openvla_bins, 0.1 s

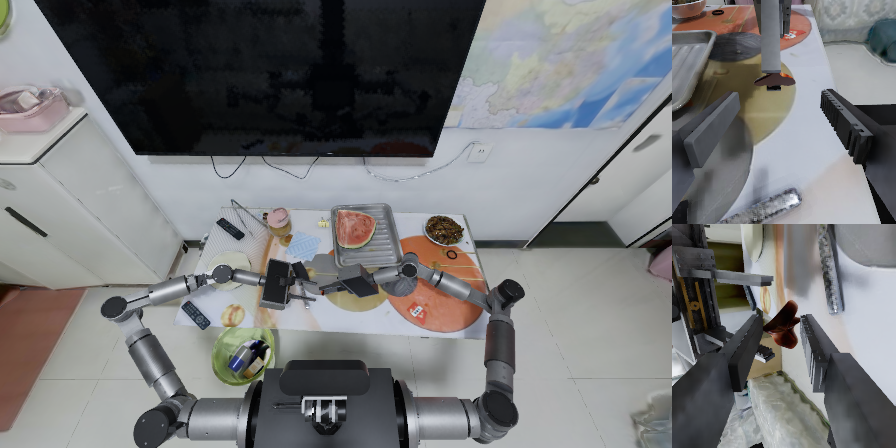R -40 235 974, -88 30 36, 47 54 69, 25. L -82 239 970, 90 27 33, -1 78 -63, 54. Camera 1027, 0 -63 -78

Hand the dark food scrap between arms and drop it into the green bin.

129 128 129 128 128 128 0 128 127 127 128 128 128 146
